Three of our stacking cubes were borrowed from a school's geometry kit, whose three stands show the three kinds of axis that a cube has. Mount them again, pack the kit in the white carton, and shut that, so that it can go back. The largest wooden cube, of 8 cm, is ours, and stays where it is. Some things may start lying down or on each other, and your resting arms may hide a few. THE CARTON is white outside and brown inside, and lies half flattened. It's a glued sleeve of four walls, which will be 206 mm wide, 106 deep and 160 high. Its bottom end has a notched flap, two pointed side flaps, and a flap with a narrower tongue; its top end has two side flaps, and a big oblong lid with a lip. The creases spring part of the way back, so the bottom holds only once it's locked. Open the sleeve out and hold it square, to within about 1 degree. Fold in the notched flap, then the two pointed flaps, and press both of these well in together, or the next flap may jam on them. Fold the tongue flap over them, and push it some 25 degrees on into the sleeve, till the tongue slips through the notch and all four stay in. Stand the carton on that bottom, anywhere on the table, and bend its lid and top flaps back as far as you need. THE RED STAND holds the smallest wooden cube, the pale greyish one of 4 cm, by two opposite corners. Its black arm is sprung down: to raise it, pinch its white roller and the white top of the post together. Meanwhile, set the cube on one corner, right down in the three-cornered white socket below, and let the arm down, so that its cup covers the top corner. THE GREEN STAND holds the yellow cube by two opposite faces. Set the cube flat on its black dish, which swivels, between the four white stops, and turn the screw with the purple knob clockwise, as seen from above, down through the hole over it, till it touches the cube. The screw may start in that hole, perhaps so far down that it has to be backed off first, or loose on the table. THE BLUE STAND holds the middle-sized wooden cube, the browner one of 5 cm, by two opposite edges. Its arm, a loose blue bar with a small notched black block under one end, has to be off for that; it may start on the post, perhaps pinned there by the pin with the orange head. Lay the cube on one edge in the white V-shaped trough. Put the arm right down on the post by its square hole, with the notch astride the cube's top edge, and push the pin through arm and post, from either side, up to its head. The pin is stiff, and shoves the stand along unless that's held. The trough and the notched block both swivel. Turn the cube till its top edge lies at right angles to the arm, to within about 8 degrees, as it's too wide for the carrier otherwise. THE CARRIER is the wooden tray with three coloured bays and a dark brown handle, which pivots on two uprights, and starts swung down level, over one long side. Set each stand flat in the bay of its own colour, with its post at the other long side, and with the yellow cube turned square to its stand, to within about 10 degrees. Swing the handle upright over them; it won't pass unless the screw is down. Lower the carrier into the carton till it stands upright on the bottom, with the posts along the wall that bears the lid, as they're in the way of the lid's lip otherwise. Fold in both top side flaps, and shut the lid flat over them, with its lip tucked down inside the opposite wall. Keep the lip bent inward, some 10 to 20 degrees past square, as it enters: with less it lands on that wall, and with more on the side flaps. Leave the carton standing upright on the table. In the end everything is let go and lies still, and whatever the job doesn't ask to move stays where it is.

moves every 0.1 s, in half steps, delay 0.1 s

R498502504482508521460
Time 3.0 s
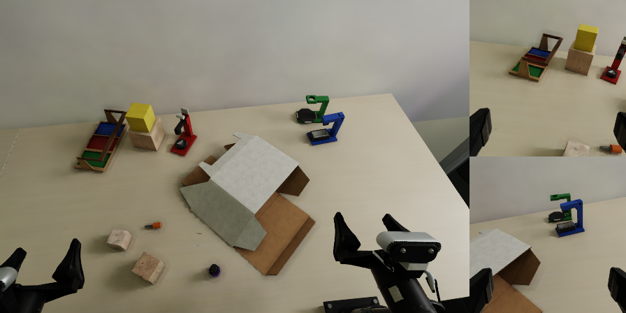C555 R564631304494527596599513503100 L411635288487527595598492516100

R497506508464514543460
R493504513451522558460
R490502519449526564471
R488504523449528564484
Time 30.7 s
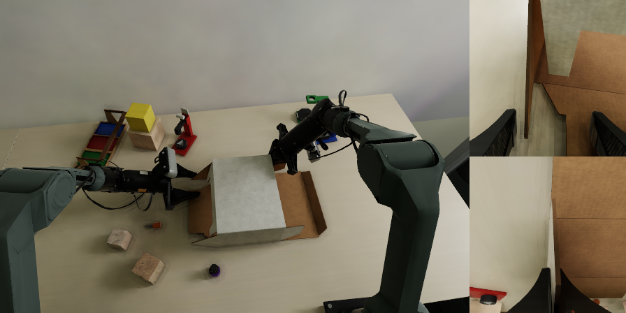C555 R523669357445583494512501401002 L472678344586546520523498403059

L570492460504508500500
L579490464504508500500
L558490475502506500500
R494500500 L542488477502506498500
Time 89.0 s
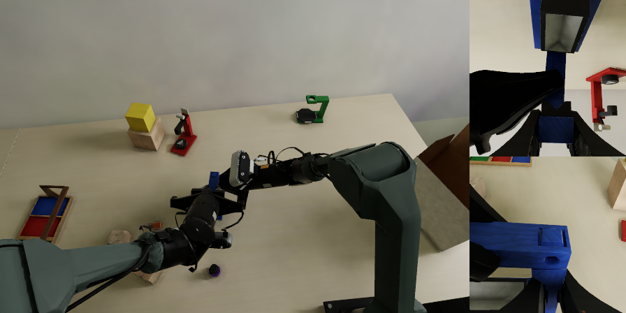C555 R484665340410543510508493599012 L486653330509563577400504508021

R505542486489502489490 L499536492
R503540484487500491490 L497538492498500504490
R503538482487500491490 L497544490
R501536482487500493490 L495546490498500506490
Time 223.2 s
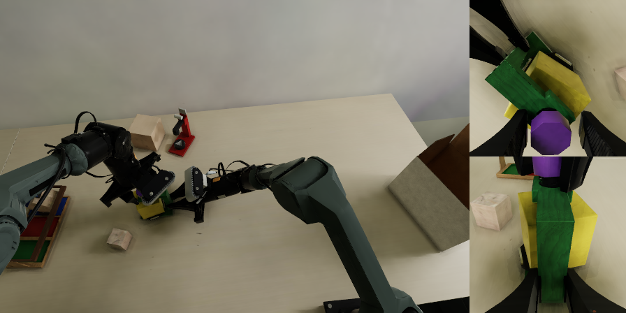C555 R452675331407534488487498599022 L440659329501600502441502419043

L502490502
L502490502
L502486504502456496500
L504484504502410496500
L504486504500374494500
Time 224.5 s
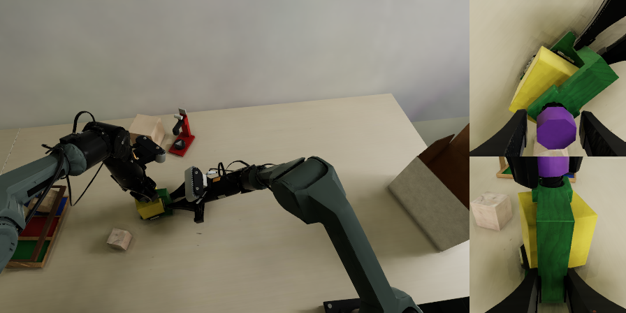C555 R452675331407534488487498599022 L441658328499600503585502447043

L502492502500360494500
L502492502500360494500
L502492502500360494500
L502492500500360494500
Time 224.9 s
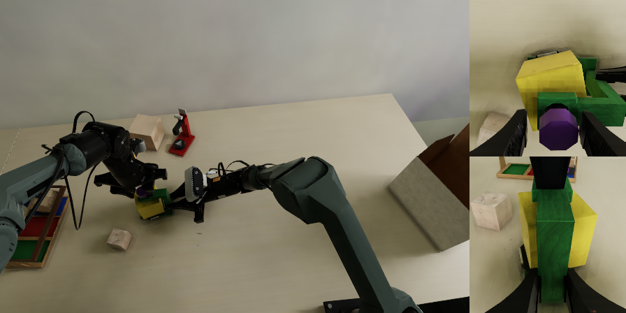C555 R452675331407534488487498599022 L441658329499600502595501532043

L502492500500362494500
L504494500500406496500
L504496500500450498500
L504496500502484500500
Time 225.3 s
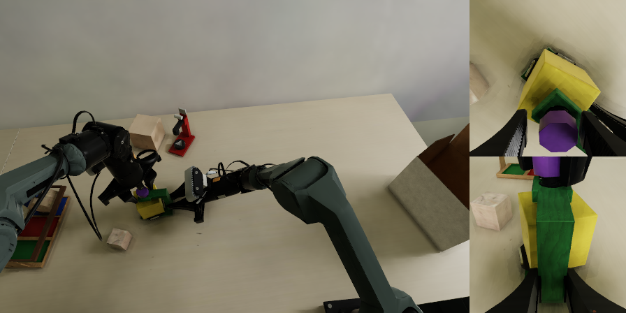C555 R452675331407534488487498599022 L441658329499600501561500579043

L504496500
L504496500502498500479
L504496502502500500479
L502496502502500500490
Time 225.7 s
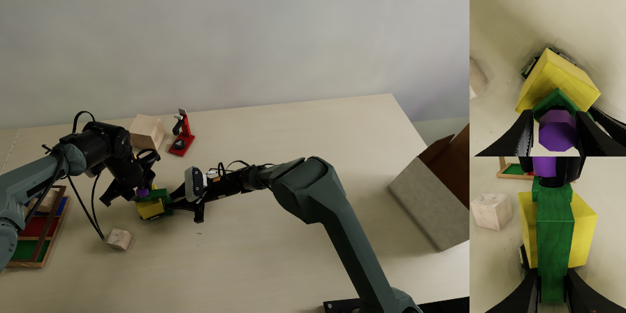C555 R452675331407534488486498599022 L442658329499600501560499580027

hold
hold
hold
L502498500500500500506
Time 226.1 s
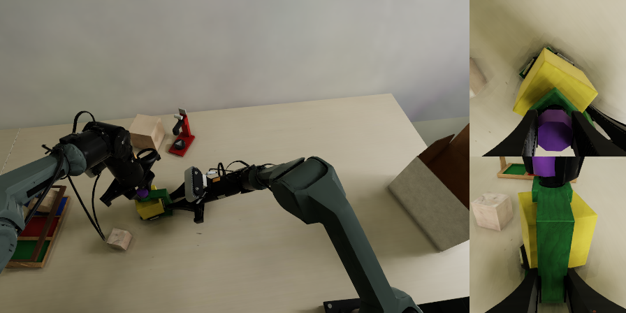C555 R452675331407534488486498599022 L442658329499600501559499581027

hold
L502500500500548502500
L502504500502598504500
L502504500502638506500
L502504500502650506500
L502504500502652506500
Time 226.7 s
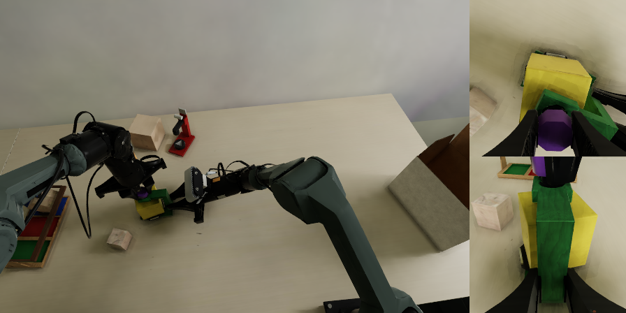C555 R452675331407534488486497599022 L442658329499600502591500542027

L502506500502654506500
L502506500502654506500
L500506500502652506500
L500504500500604504500
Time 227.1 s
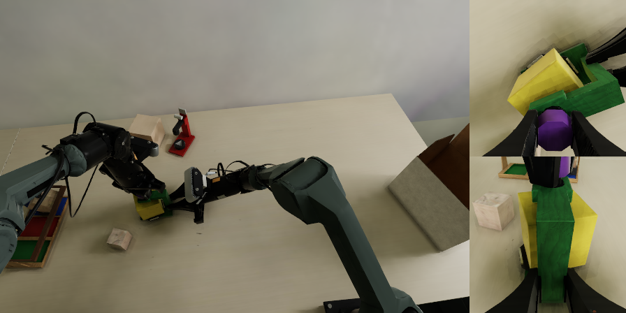C555 R452675331407534487486497599022 L441658328499600503586502449027

L500504500500554502500
L500504500500518500500
L500504502
L500504502
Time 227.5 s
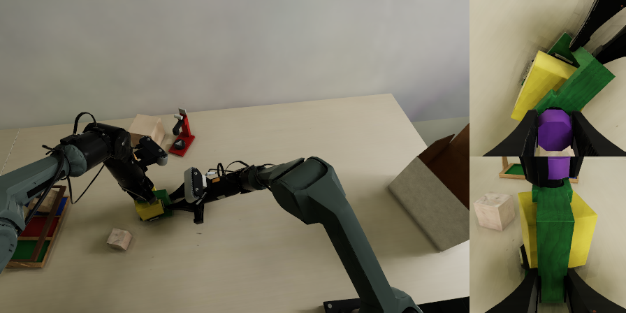C555 R452675330407534487486497599022 L441658328499600503573503431027

hold
hold
hold
hold
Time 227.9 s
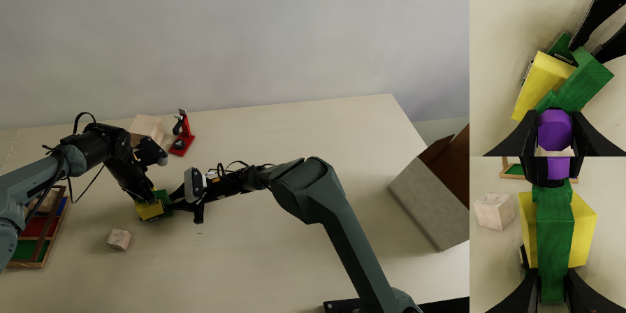C555 R452675330407534487486497599022 L441658328499600503571503430027

hold
hold
L500502500500542502500
L500502500500586504500
L500502500500574502500
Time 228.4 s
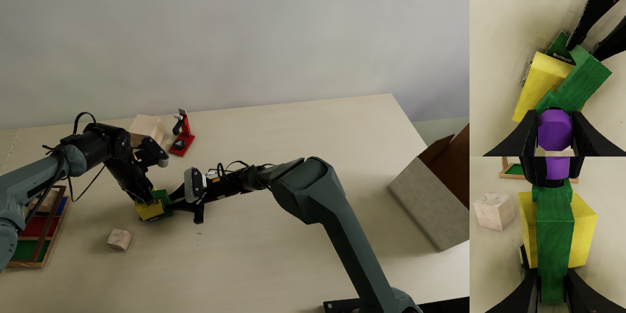C555 R452675331407534487486497599022 L441658328500600503557503418027

L498502500500542502500
L498502500500512500500
hold
hold
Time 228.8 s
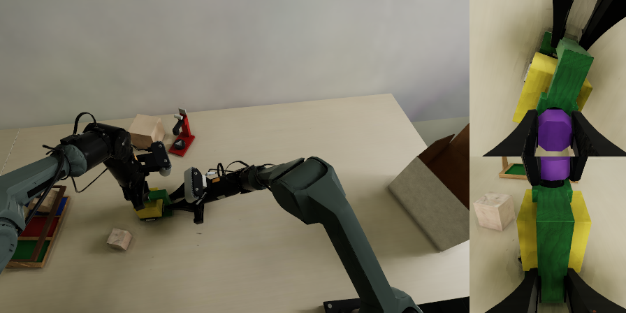C555 R452675331407534487486497599022 L441658328500600504541503409027

R500500502500500500524 L500502500500502500532
R500500502502500500524 L500502500500502500532
R500498500502498500515 L500502500500500500520
R496492496
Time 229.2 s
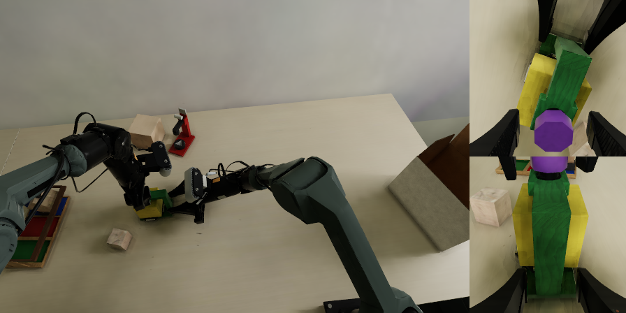C555 R453677331407535489487498599044 L441658328500600504540503408057

R496490496
R497492494
R496492496
R496492496
R496492496
R520478500 L498502500503512490500
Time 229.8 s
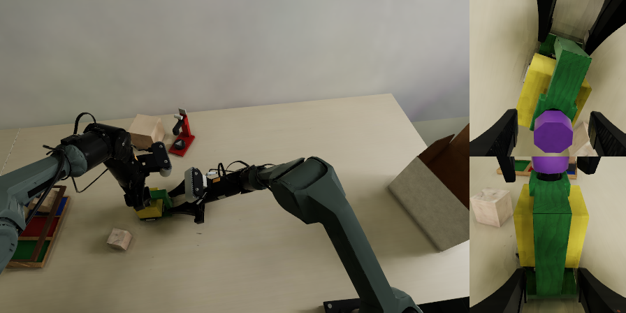C555 R453676331407535488486497599044 L441659328500600504540503408058

R538466503 L498504500503520482500
R542464505 L498502500505522482500
R540468507 L500496502507520483500
R536474503 L502492502507518485500
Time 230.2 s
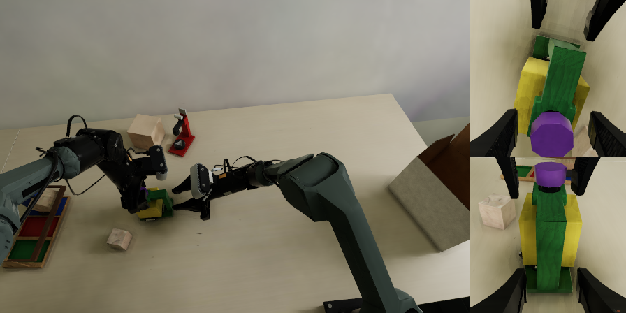C555 R458671332407534487485496599044 L440661328509599503531500405058

R532478501 L500492504507516487500
R528480498 L500492502507514489500
R524484500 L500492502505512490500
R520486500 L500492502505510490500
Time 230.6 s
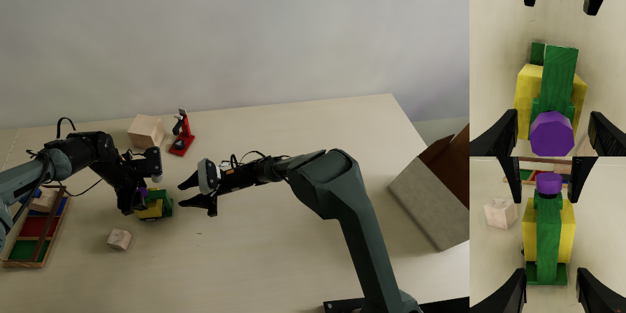C555 R462668333407534487485496599044 L440661328517599504523500403058

R514492497 L502496502505510490500
R508496497 L502502502505512488500
R504498496 L504506502505514488500
R504498496 L504508502505512490500
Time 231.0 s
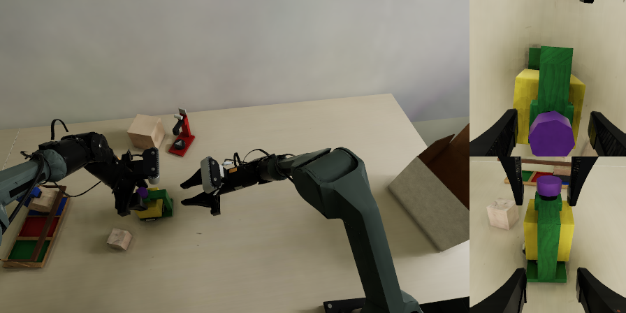C555 R463667333407534487485496599044 L440662328523597505517501402058

R504498498 L502506500502508494500
R504498498
hold
hold
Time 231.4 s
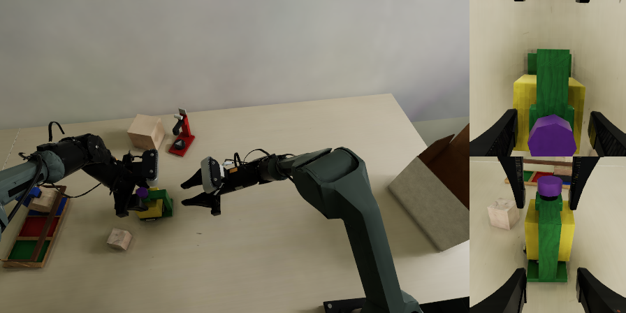C555 R464667333407534487485496599044 L441663328525597505514502401058

L500500500500500498461
L500500500500500500461
L500500500500500500475
L500500500500500500488
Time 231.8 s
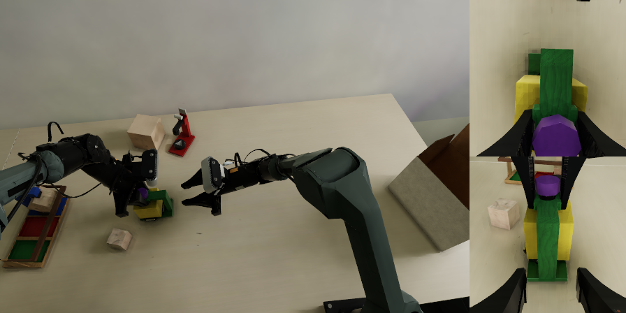C555 R464666332407534487485497599044 L440663328526596505514502401032

L500500500500500500488
L500500500500500500488
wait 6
R512468545520522500506 L494470500500494500490
R525436592538544499506 L490440501500490500490
R548416626553562494500 L463422507502462502490
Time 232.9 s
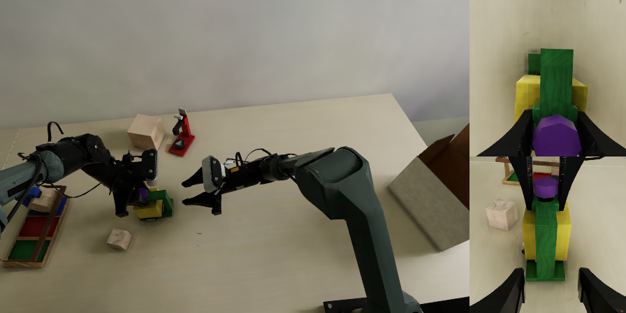C555 R465662337406534497493489599049 L440661327526596505516501401032

R567412636555568490500 L441414513504438504490
R593426616546566482500 L421418514504418504490
R610438597536564477500 L411422509506410504490
R626454575527562470500 L410428501506406502490
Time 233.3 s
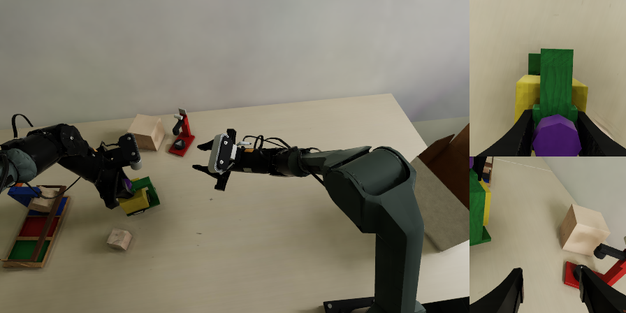C555 R478647356415535540525462589049 L430650329520597515553502415032

R636464559519560467500 L410436493504406500490
R647476546509558465500 L409448485502406500490
R654486537503558462500 L409456479500406500490
R659500521495556461500 L408464474498406500490
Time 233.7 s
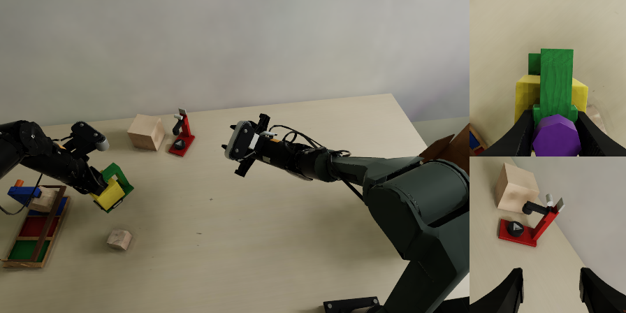C555 R501640364440543567544447573049 L416642327509597522589502454032

R660510505489554461500 L408470472498406500490
R641526469475540466500 L408476466500406500490
R619536438464530473500 L411478461500404500490
R587542415459524481500 L413480455502404500490
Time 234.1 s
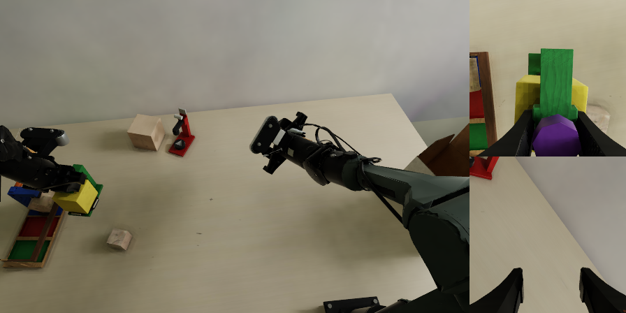C555 R525642362468559574551444566049 L402640322498598521600501507032

R551530438469516487500 L442482469504436502490
R525518468481506492500 L469484483504468502490
R509508491488496501500 L488484495504490504490
R521516466478496502500 L467482483506466502490
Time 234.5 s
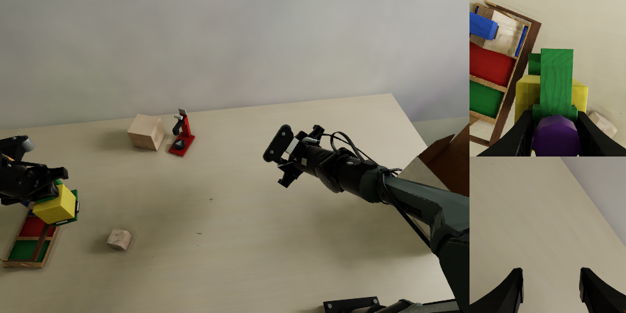C555 R532646354477569568552450569049 L395639318492598519594501534032

R523520438461492509500 L444484467506436502490
R521526411449490514500 L427486458506414502490
R486516403446480528500 L421490455504406504490
R461504407451474536500 L424494454504404504490
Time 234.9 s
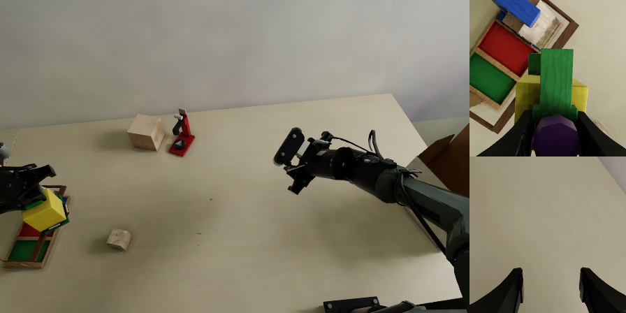C555 R536648346472579555553465577049 L388639314486598516578500563032

R426460422468462554500 L426498454504404504490
R401418436483454567500 L428500454504404504490
R421424463496464552500 L430502452503406506490
R451450482499478532500 L432506448503406508490
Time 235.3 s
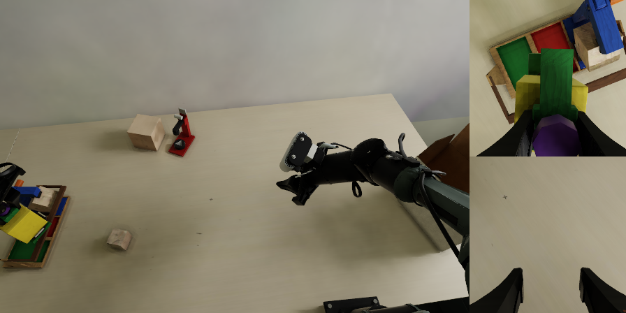C555 R527643334444576533544493590049 L377640307479597508534500594032

R479478492501490514500 L453502464501436508490
R488486497499494508500 L474498480500466506490
R488490497500494506500 L487494491498490506490
R488490497500496504500 L490492495
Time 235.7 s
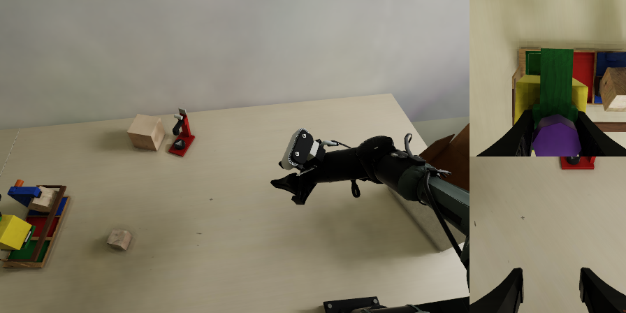C555 R524639333437571531540496592049 L371642302475597501500499600032

R490492499 L488528497496500502490
R494496500 L486564497494500498490
R496498500 L487580493489500489490
L485574493489500483490
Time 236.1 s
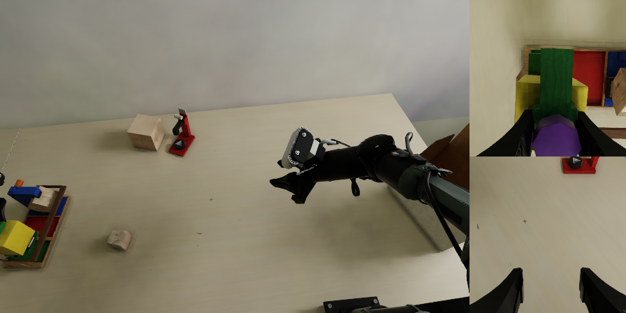C555 R523638333435570530539497592049 L370650301478597495500505600032

L488542497493500489490
L494516500498502494490
L496500504
L498496504
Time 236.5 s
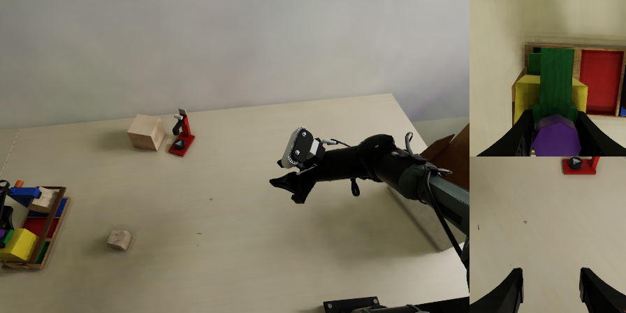C555 R523638333435570530539497592049 L369656300483598492500508600032

L498496504
L498496504
L498496504
L498496504
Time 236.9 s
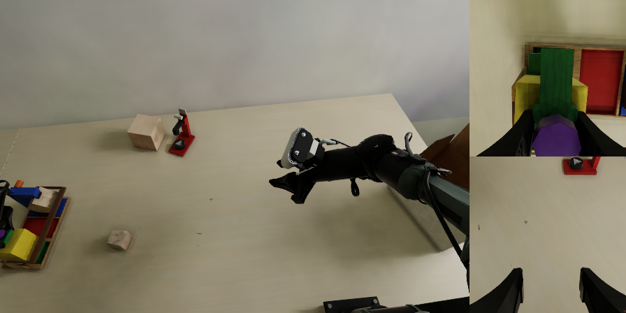C555 R523638332435570530539497592049 L369656300484598492500508600032

L498496504
L498496504
L498496504
hold
hold
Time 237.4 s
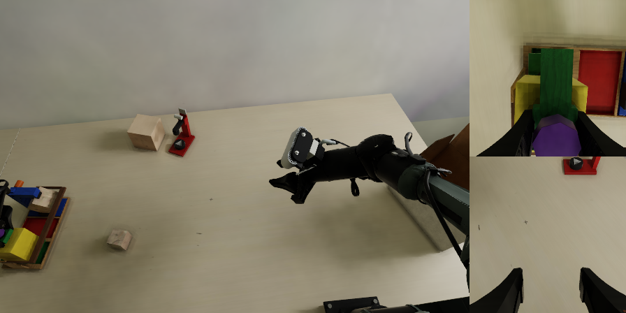C555 R523638332435570530539497592049 L369655300483598493500507600032

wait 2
L500518496
L503534492
L503536490
L503528492
L500516494
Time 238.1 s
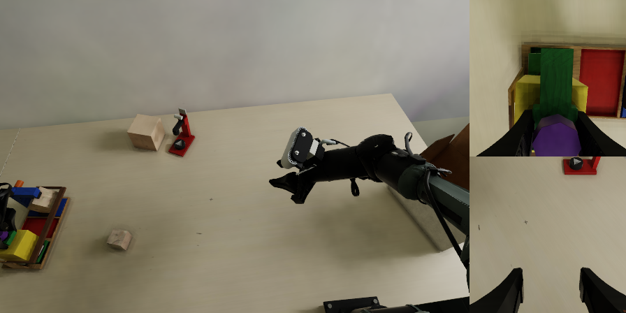C555 R523638332435570530539497592049 L369659300484598494501507600032

L500510494
L501510492
L499508492
L498504494
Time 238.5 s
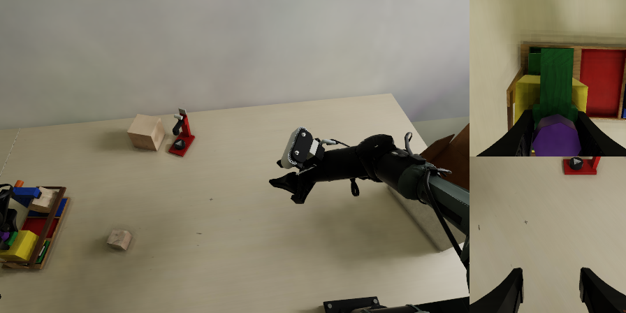C555 R523638333435570530539497592049 L369659300484598494501507600032

L494502500
L492500501
L488500503
L486500505
L490498505
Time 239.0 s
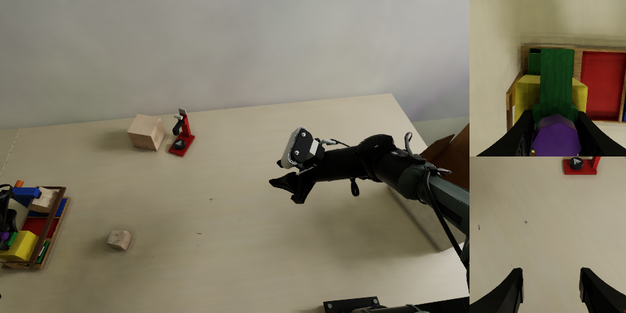C555 R523638333435570530539497592049 L368660300484598493500507600032

L494496503
L500500500505502508490
L504502498509502513490
L504504494507502511490
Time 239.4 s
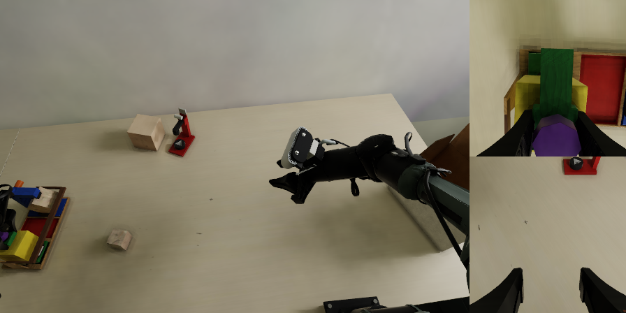C555 R523638333435570530539497592049 L368661300481598495500505600032

L506502495507502513490
L508504495509502513490
L508504495509500513490
L506504495505500508490
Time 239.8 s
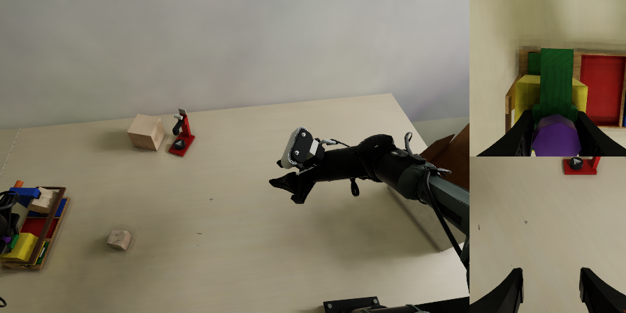C555 R523638333435570530539497592049 L369662299476597499500501600032

L506504497
L504502498
L502502498
L502502498
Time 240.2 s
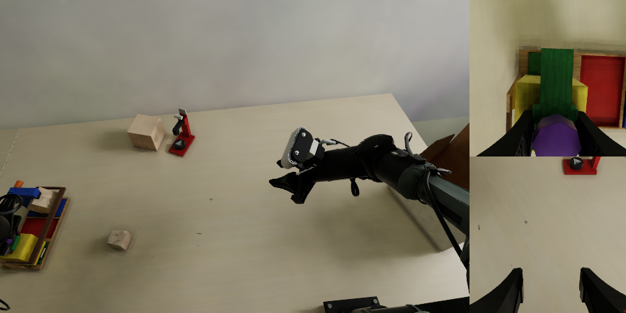C555 R523638333435570530539497592049 L369662299473596500499500600032

L502502498
L502502498
hold
hold
hold
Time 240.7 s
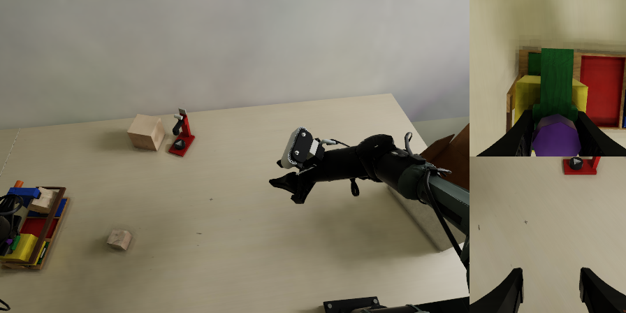C555 R523638333435570530539497592049 L369662299473596501499499600032

hold
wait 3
L502500498500500500514
L502502498498500500513
L502500498498500498509
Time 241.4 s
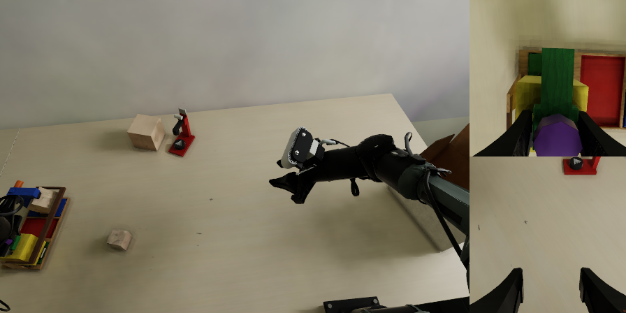C555 R523638333435570530539497592049 L369662298473596500500500600039

L500496504
L500496504
L500496504
L500496506
L500498504
L506456500
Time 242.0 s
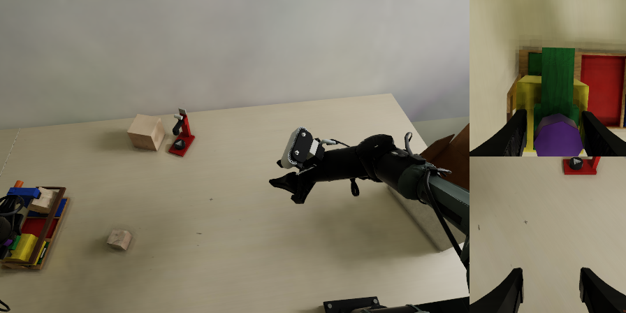C555 R523638333435570530539497592049 L369662299473596501500499600043

L512416497
L516386499502502500500
L520376502
L522402548508522503509
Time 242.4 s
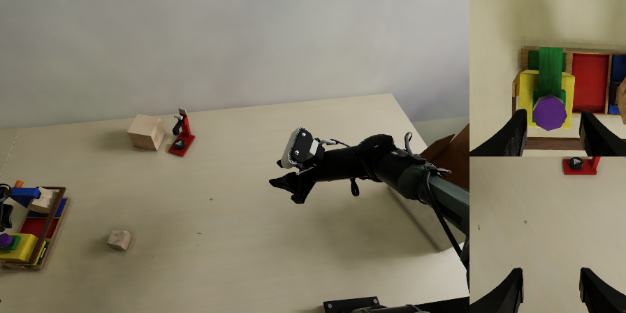C555 R523638333435570530539497592049 L371649300473596501500499600043

L525426592514542503509
L533444631520558506500
L540454650523566508500
L554462655523568510500
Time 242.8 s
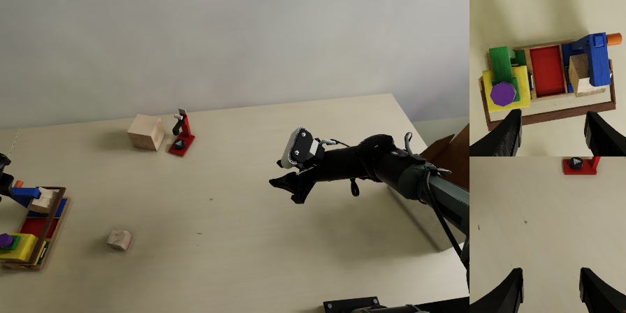C555 R523638333435570530539497592049 L376636317474595516527491596051

L562466656523570510500
L572474652523570510500
L576480649521572512500
L591486644521572512500
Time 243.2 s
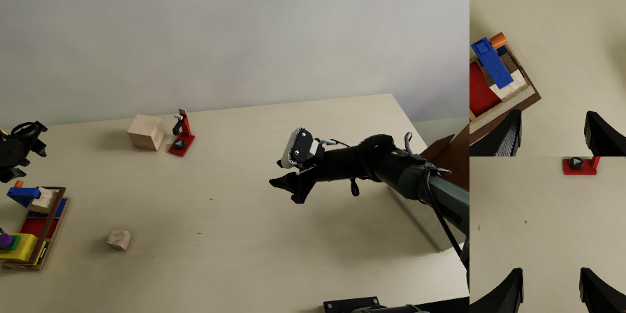C555 R523638333435570530539497592049 L387632342480591536563484576051

L601490639521572514500
L612492630523570514500
L620492624525570514500
L627494615527568516500
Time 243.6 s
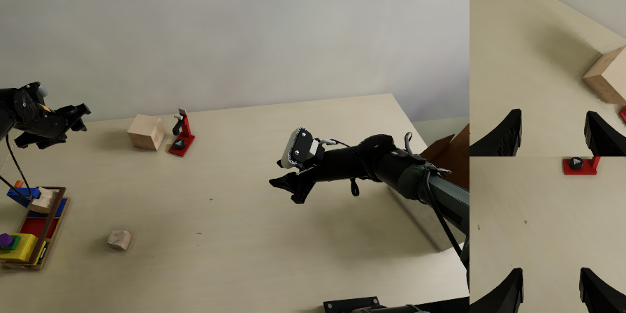C555 R523638333435570530539497592049 L404633362493586550589483542051

L634492609527566516500
L641496598529564516500
L643498588529562516500
L641518572525558518500
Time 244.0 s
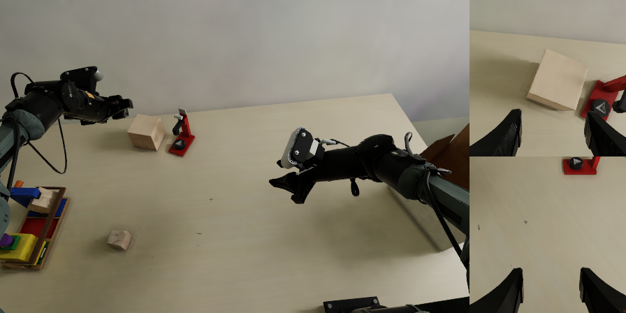C555 R523638333435570530539497592049 L427635378508579560599488503051

L638536559521554518500
L633564539515552517500
L628582527511550517500
L583556515507532511500
